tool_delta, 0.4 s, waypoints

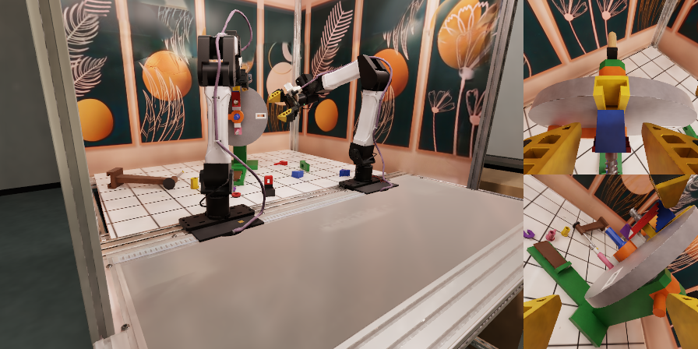R 58 50 1254, -92 28 -27, -39 -64 66, 92. L -106 -30 1219, 1 54 84, 100 -1 0, 51. Camera 328, 0 26 96, 100 0 0

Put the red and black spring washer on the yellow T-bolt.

R500500500500500500501 L450505455499483502501
